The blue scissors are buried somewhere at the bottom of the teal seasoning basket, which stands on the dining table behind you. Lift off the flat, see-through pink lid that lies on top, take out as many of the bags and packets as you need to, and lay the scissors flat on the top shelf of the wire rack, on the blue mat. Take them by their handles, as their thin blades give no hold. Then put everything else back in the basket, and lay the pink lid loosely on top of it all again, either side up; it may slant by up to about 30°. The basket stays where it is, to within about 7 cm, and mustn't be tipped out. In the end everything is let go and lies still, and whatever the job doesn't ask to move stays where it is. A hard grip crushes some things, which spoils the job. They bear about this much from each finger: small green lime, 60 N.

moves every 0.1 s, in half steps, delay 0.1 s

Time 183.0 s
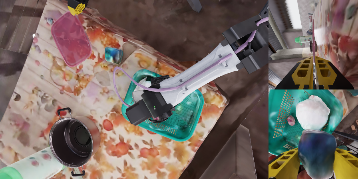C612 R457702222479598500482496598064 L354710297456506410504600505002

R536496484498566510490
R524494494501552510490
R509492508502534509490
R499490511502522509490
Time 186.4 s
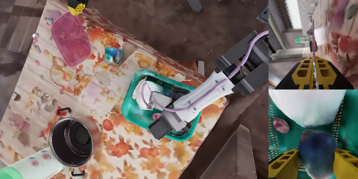C612 R462723213473596508523499597064 L354710297456506410504600505002

R504538504506502495490
R504536504506502495490
R504536504506502495490
R504530504505502493490
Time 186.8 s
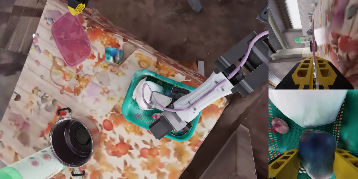C612 R461724213473596508523498597064 L354710297456506410504600505002

R503518503
R500506503
hold
hold
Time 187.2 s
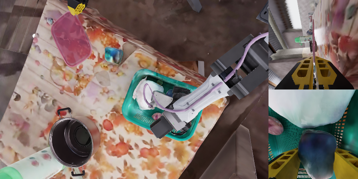C612 R462727213475596510523496597064 L354710297456506410504600505002

hold
R500500500
R500502500
hold
R500504497
R500504497
R500504497500500500517
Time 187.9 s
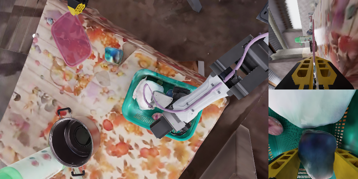C612 R462728213476596510523496597064 L354710297456506410504600505002

R500504497500500500517
R501504499500500500512
hold
hold
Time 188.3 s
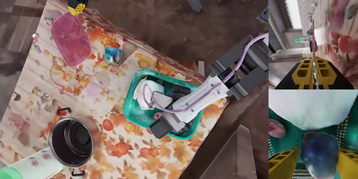C612 R461728213475596510524496597079 L354710297456506410504600505002

hold
R504496502
R506492500
R510476499
R513460496
R517434495
R520410495
R519382497497498508500
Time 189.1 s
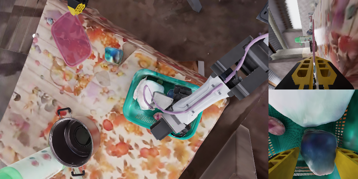C612 R463726213477597512523494597079 L354710297456506410504600505002

R517358501494498514500
R514350506492498518500
R509354510492500518500
R508384512495500515500
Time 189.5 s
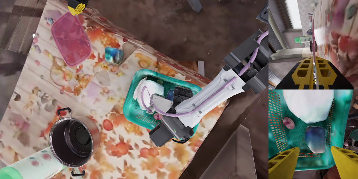C612 R466711213474596510523496597079 L354710297456506410504600505002

R509412510498500513500
R509442508498498510500
R507456505497498508500
R503458500495498507500
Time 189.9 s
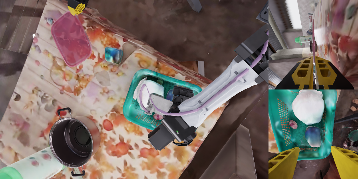C612 R467702214472595510523496597079 L354710297456506410504600505002

R501460501495500507500
R500460500494500508500
R499460499494500508500
R497464497494500508500
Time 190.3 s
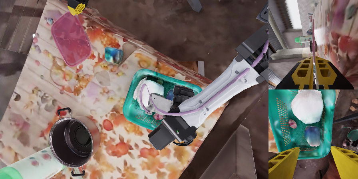C612 R467700215471595510523496597079 L354710297456506410504600505002

R497474497495500507500
R497488497
hold
R500504497
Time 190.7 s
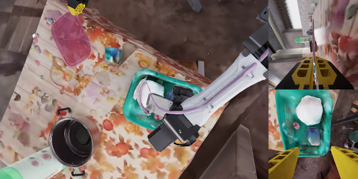C612 R467697215468595508523499597079 L354710297456506410504600505002

R499504499
R499504499
R499504499
R499504499
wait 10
R486504505
R471504510500498500500
R436504528498496504500
R407508546498494504500
R371510572497494505500
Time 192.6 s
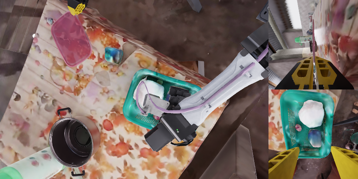C612 R462696215466594507523501597079 L354710297456506410504600505002

R355510584497490505500
R358512587497486508500
R366512588497482508500
R378520580497480508500
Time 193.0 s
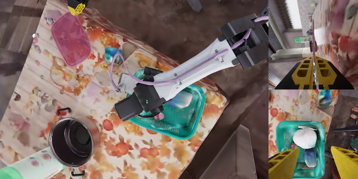C612 R437696233460592507525503597079 L354710297456506410504600505002

R381526571498480510500
R390538561497480508500
R395548554497480508500
R407550546497482508500
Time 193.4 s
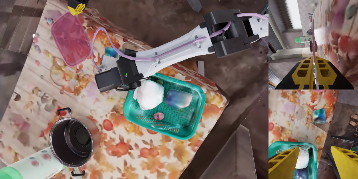C612 R420699244456590506521504598079 L354710297456506410504600505002

R417548542497484508500
R439536531495486507500
R454524520495488507500
R471512507496488504500
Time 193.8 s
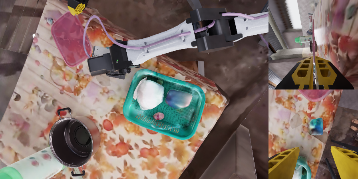C612 R409706252453588505518505598079 L354710297456506410504600505002

R480506499494490503500
R486506496494492503500
R493510498494494500500
R494514500496494498500
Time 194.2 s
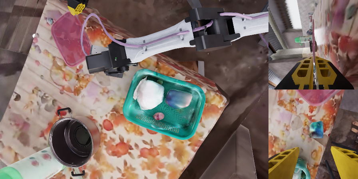C612 R407706253451587503516505599079 L354710297456506410504600505002

R494514500496494498500
R496514501496496498500
R497512503
R497506503
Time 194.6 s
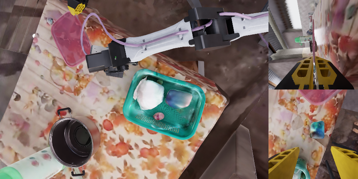C612 R406707252451587501514507599079 L354710297456506410504600505002

R500504500
R501506499
R501504499
hold
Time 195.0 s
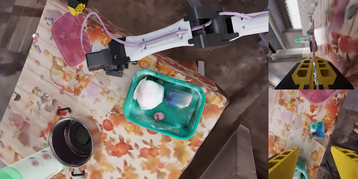C612 R406708253451587500513508599079 L354710297456506410504600505002

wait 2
R499506501
R496514501501500501500
R488530505504502502506
R481544509505504503506
R477558513507506505507
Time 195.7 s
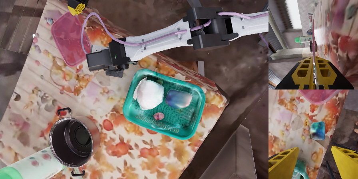C612 R405710252451587500513508599084 L354710297456506410504600505002

R474566516508506503500
R473562518508506506500
R472552517508506506500
R472540517507506507500
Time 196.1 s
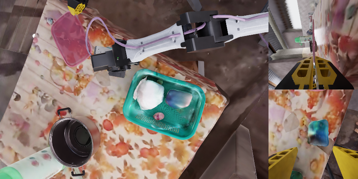C612 R402721253451587502514506599088 L354710297456506410504600505002

R472532517507506507500
R474524516507506507500
R472512514505504509500
R474498513504504510500
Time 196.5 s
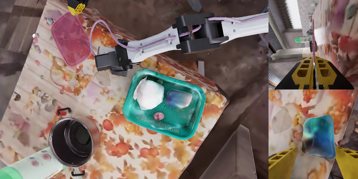C612 R400730254452587504516504599088 L354710297456506410504600505002

R478492512504504510500
R481486512504504507492
R485486511504504507492
R488488511504504504484
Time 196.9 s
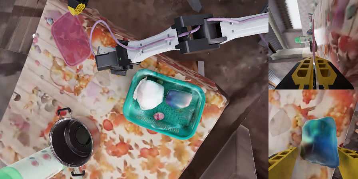C612 R398731254450586504516504599083 L354710297456506410504600505002

R494490511504504504484
R494490511504504504484
R494490511503502503484
R495492510503502503484
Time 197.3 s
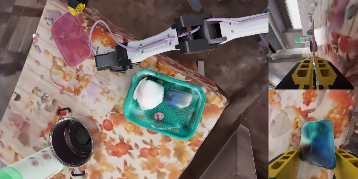C612 R398730254449586505516504599062 L354710297456506410504600505002

R495492507503502503484
R496492504503502503484
R496492501501500501492
R497492500500500503492
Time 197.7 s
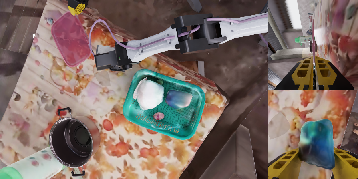C612 R398730255449586507517503598058 L354710297456506410504600505002

R497492497499500501492
R497494497
R499494499
R499494499
hold
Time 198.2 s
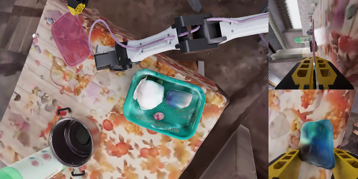C612 R397730255448585507517503598058 L354710297456506410504600505002

hold
hold
hold
R504504499
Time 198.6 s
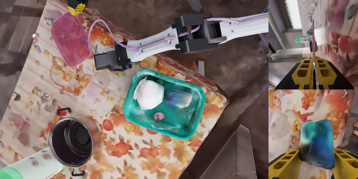C612 R397729255447585507517503598058 L354710297456506410504600505002

R503504500
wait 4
R503492497
R504482496
R512454492
R516424488500500503490
